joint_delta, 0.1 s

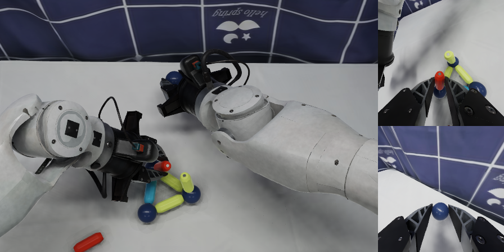R joints -23 -70 -11 -63 83 5 -15, 616 39 65, 70 47 -54, 57 -82 2, 34. L joints 56 -51 -42 -90 8 14 -62, 435 61 60, 13 -57 -81, -96 14 -25, 18. Camera 104 6 815, 48 1 -88, 1 -100 0

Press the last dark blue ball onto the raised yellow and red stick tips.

R540620492329456562548486 L500500500500500500500486
